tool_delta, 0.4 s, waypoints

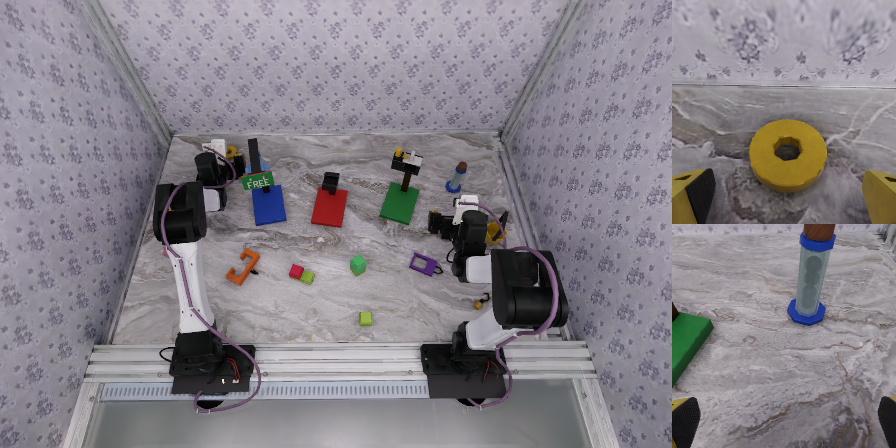R 328 886 549, 9 45 89, 100 -4 -8, 93. L -366 928 798, -3 33 95, 100 0 3, 78. Camera 957, -1 86 50, 100 1 0

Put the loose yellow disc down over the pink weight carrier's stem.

R500500500500500500500 L499499540500499500499
